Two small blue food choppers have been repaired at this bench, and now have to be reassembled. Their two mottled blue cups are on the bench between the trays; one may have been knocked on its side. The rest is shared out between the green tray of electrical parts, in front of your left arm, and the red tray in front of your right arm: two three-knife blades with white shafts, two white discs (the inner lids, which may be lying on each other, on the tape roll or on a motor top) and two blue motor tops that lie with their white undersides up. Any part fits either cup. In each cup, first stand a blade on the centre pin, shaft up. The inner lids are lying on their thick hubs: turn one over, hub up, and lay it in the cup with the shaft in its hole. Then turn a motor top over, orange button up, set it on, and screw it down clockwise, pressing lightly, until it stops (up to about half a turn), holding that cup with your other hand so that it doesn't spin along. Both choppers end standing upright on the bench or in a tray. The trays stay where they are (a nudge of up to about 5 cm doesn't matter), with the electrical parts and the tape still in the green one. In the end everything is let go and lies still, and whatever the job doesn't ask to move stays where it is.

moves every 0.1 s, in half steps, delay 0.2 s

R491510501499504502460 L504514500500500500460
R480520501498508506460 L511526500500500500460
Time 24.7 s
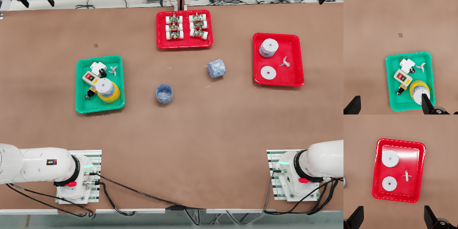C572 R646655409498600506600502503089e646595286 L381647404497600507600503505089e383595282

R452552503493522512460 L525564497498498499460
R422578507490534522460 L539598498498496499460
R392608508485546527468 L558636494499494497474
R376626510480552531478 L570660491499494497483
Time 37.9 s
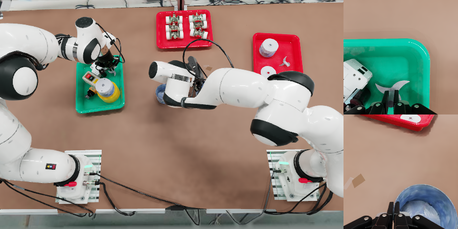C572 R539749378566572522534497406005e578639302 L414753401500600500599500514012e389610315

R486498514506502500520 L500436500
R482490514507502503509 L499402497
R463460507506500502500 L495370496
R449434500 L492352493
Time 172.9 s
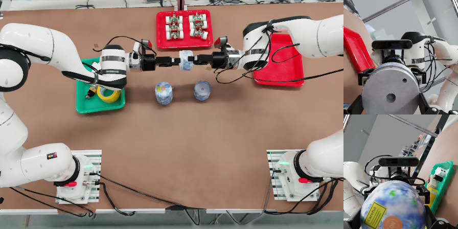C572 R512703382400497499496591541087e638617328 L511702380600499501500409458089e381619325

R503494508 L501508498
R503494510 L501508496
R503494510 L501508496
R503494508 L501508496
R503494508 L501508496
R503494508 L501508496
R503494508 L494508498
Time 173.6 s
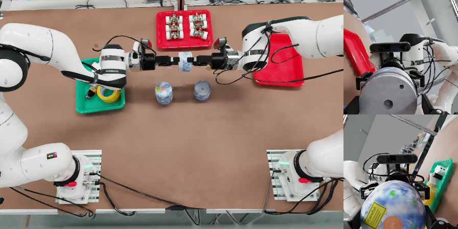C572 R512703381400497499497591541087e637617328 L511702381600499501500409458089e381619325

R503494508 L486508497
R506498507507500498490 L456508496
R507500505511500494490 L429510496
R516512498528498477490 L429526494517510506500
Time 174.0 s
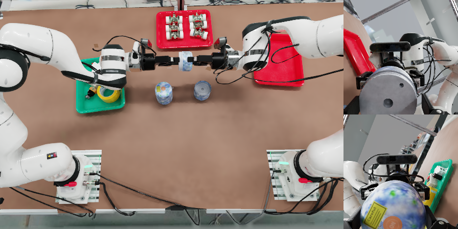C572 R512703382400497499497591541087e637616327 L511702381600499501500410457089e380619325

R522524487543496461490 L442540490530520511500
R535534475563488441490 L485566488552538516500
R545542462576480426490 L528586489571550517500
R552546454581470418490 L563604498581562512500
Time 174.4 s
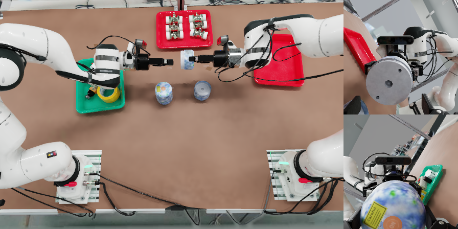C572 R516707385401510501509582557087e636613323 L502708380600505493501416446089e380621326

R557544451582462416490 L585620507585570507500
R560546455579454417490 L590634511584574498500
R563548460577448418490 L588642517582578493500
R566554463568440419490 L582644516577582484500
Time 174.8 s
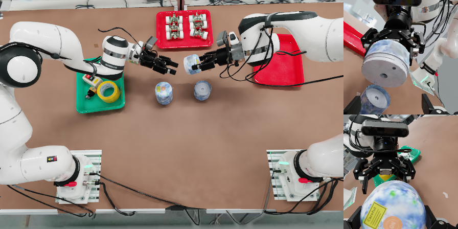C572 R523714381414551499524543587087e632605312 L511721377591523465481448417089e389630332

R564554467559438418490 L576640519570584480500
R546538475539456444490 L552606520547562484500
R543536478533454446490 L544596519537554487500
R534526483524464460490 L521568517523534492500
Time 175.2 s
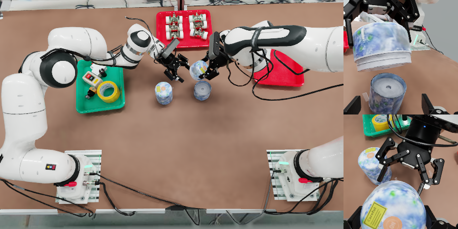C572 R532722378441581498506507600087e629602304 L523737377573535441443483419089e403650339

R543534482526454448490 L520562514523536492500
R530524484519466462490 L511550511517528494500
R536530478517454451490 L508544507514524497500
R544534476519440441490 L505540504509518499500
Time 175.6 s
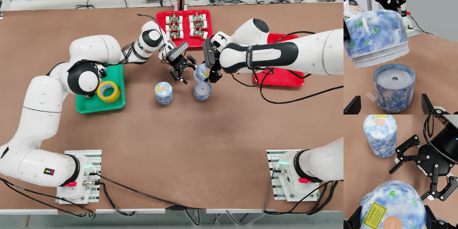C572 R537727377461592499484494599087e627602303 L527745378564538434429496429089e413667340

R544532480516438437490 L499534502506512500500
R531528486511442444490 L496528500504508501500
R512522496504460461490 L492524499503506503500
R500520504503476475490 L489520496500506504500
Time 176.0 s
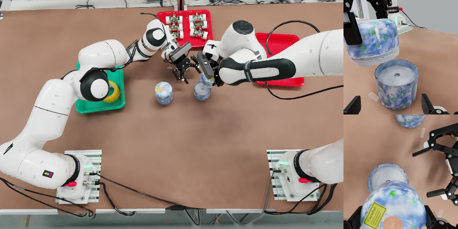C572 R546731372490599499454496589087e625602302 L530747379562539432426501433089e418676339

R494518510501488487490 L487518495500506504500
R492516510501494492490 L488520493500506504500
R493514508500496494490 L491518495500504504500
R492510505500496494490 L497514497
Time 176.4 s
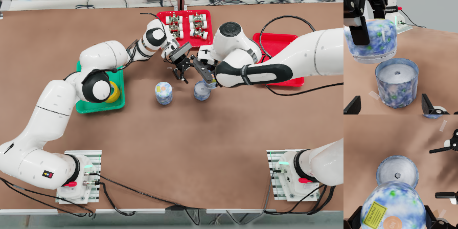C572 R547732372498600499446499584087e623603303 L529748379561539431425501434089e419678338

R490510505502496494490 L499506497
R488508504
R490508503
R496506500
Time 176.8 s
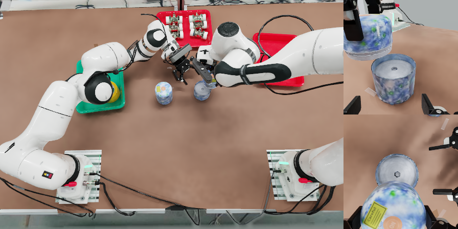C572 R547733373500600500444500583087e622604304 L528750379559540430424500435089e419680338

hold
hold
R504496500
R503496499
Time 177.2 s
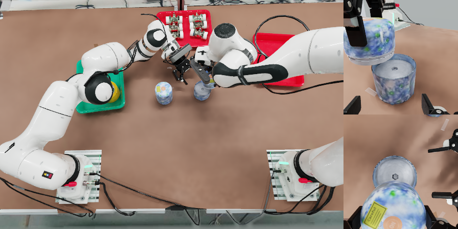C572 R546734373500600500445500583087e621605305 L528750379559540430424501435089e419680338

R503496499
R503496499
R503496499
R503496499
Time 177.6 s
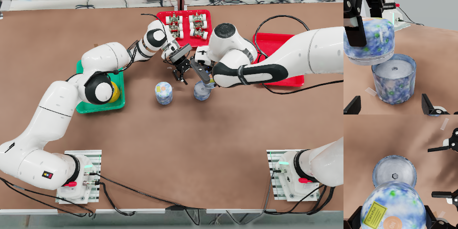C572 R546734373500600500445500583087e621605305 L528750379559540430424500435089e419680338

R503496499
R503496499
R493502491
R480508484
R463518473
R448526463
R449530465
R454532474
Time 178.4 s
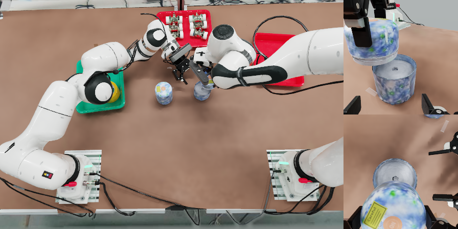C572 R543734370501600501445500584087e620605305 L528750379559540430424500435089e419680338

R466526489
R476520501
R481516505
R483514506
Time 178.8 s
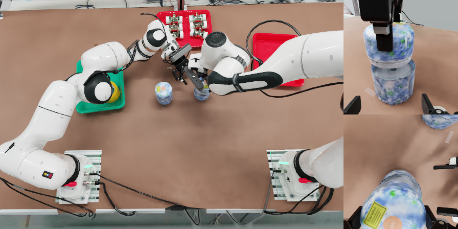C572 R539736366502600500445501583087e618606305 L528750379559540430424499435089e419679338

R485514505
R485514505
R488514504
R490510503
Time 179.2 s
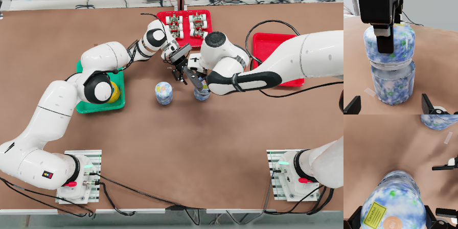C572 R539737367501600501445500583087e618606306 L528749379559540430424499435089e419679338

R493506502
hold
hold
R503496499
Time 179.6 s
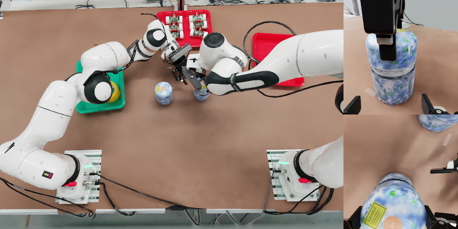C572 R537738367500600500445500583087e617607307 L528749379559540430424499435089e419679338

R504496500
R504496500
R504496500
R504498500
R505498498
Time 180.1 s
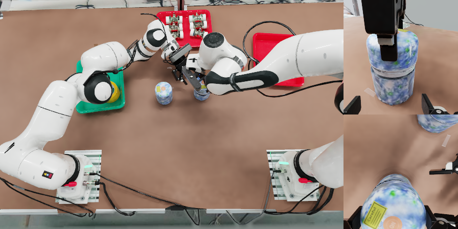C572 R537738367500600500445500583087e617607307 L528749379559540430424499435089e419679338

R503498497
R503498497
R503500497
R505502498
R505504498
R505508498
R505512498
R506514496
R506518496
R505520498
R503522499
R502522501
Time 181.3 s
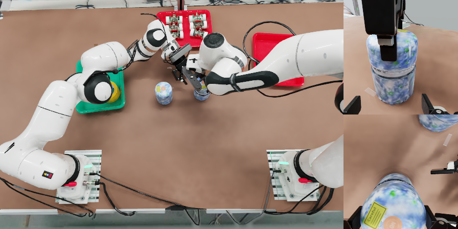C572 R537739367501600500444500583087e617607307 L528750379559540430424500435089e419679338

R500524500
R500526500
R500524500
R499522502
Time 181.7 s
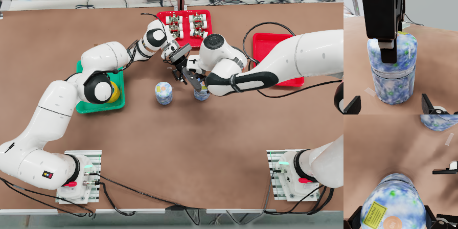C572 R538740367501600500444500583087e617608308 L528750379559540430424500435089e419679338

R501520503
R501516503
R501514503
R501514503
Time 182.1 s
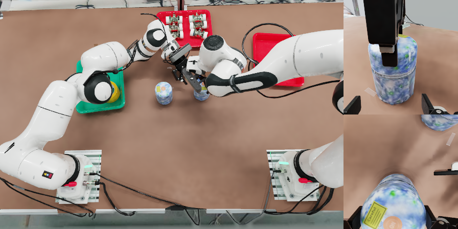C572 R537741367501600500444500583087e617608309 L528750379559540430424500435089e419679338

R501514503
R501512503
R502510501
R500506500
hold
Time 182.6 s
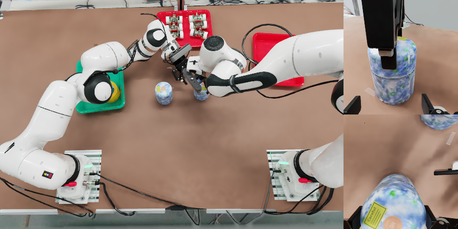C572 R538743367500600500445500583087e616609309 L528750379559540430424500435089e419679338

hold
hold
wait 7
L510506491
L517512483
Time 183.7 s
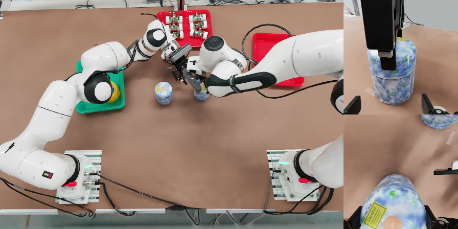C572 R538743367500600500445500583087e616609309 L528750379559540430424500435089e419679338

L528518472
L533522464
L533518464
L533514465
L529508470
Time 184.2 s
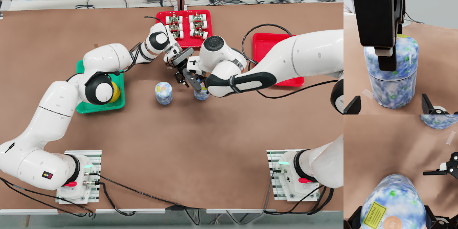C572 R538743367500600500445500583087e616609309 L532754375559542430424500435089e421679337

L526506471
L525504473
L526504471
L528504472
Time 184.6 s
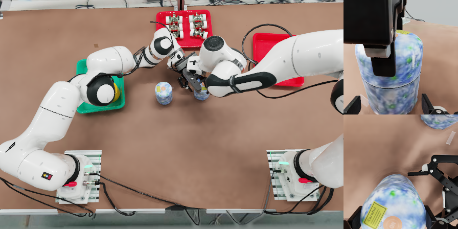C572 R538743367500600500445500583087e616609309 L536757370558542430423500436089e422679336

L529502470
L524498477
L519494484
L512490490495496496500
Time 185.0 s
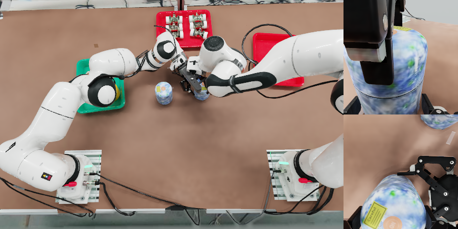C572 R538743367500600500445500583087e616609309 L539759366558543430423500436089e424679335

L510488497495496496500
L507486498495496496500
L507484498495496496500
L507484498495496496500
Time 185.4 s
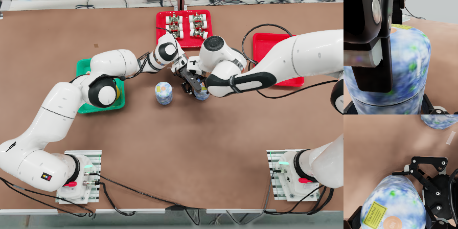C572 R538743367500600500445500583087e616609309 L539760365558543430423500436089e424679335

L507484498495496496500
L504486500
L500490500
L499492502
L499492502
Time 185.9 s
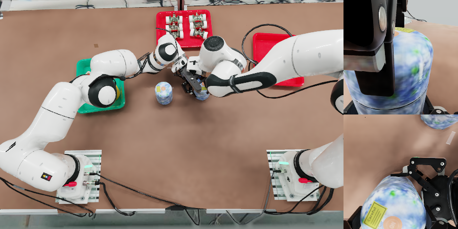C572 R538743367500600500445500583087e616609309 L540759365559541430424500435089e424679335

L499494502
hold
hold
hold
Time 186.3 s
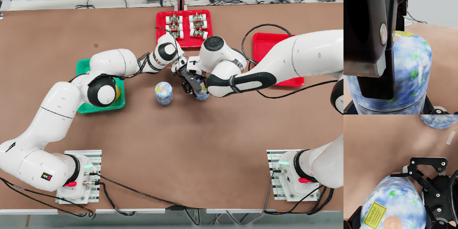C572 R538743367500600500445500583087e616609309 L540758365560540430424500435089e424678335

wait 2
L500504500500500500494
L500504500500500500494
L500502500500500500494
R500502496
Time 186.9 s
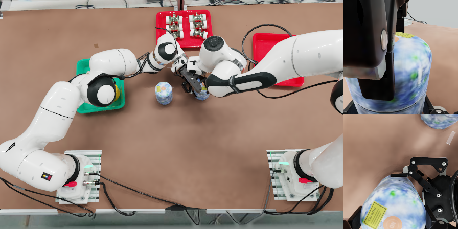C572 R538743368500600501445500583087e616609309 L540758365560540430424500435087e424678335

R500502496
R500502496
R500502496
R500502496
R500502496
R500502496
R500502496
R500502496
R500502496497510501490
R499502497497520501490
R499504497497546501490
R498504499497566501490
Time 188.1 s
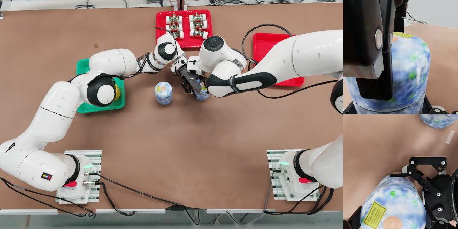C572 R538743368500600501448500585087e616609309 L540758365560540430424500435087e424678335

R498504499497584501490
R497504501497592501490
R500500500500500500490 L500500500
R500500500500500500490
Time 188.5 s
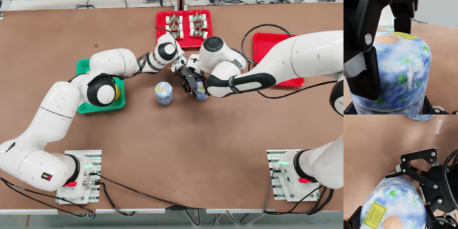C572 R538743368501600501465499594087e616609308 L540758365560540430424500435087e424678335

R500500500500490500490
R500500500500494500490
R500500500500494500490
R500500500500504500490
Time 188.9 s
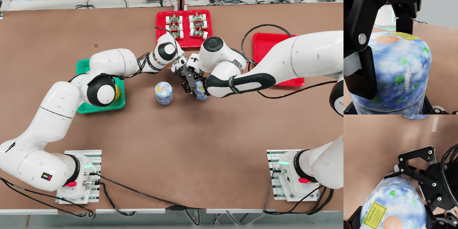C572 R538743368501600502468499595087e615609308 L540758365560540430424500435087e424678335

R500500500500514500490
R499502502499540502490
R499504502497564501490
R501504503497578503490
R501504503495584502490
R501504503495568502490
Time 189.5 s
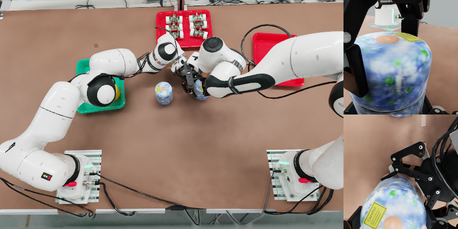C572 R537743368501600502493498600087e615609308 L540758365560540430424500435087e424678335

R499506502495550502490
R499504502495528502490
R499504502496516500490
R499504502496508500490
